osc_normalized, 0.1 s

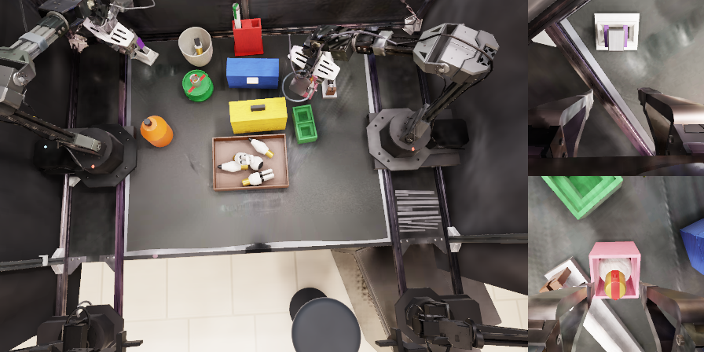R 202 -193 85, 3 0 -100, 52 85 1, 42. L 311 386 111, 1 -1 -100, -52 -85 0, 46. Camera -287 -21 1020, 19 -1 -98, -6 -100 0

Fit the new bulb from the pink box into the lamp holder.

[0.000, 0.000, 0.000, 0.000, 0.000, 0.000, -0.22, 0.000, 0.000, 0.000, 0.000, 0.000, 0.000, -0.35]
